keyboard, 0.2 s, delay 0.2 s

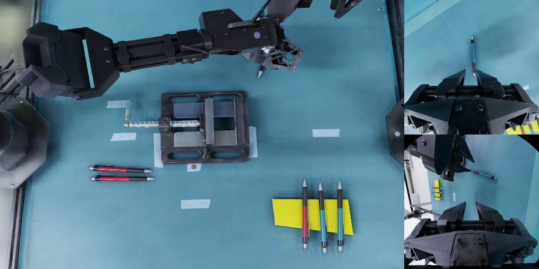R 245 635 397, -34 81 -49, -1 52 86, 27. L 104 721 342, 12 94 31, 90 3 -43, 27. Camera 782, -4 98 22, 100 4 0

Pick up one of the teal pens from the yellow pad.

L> d1
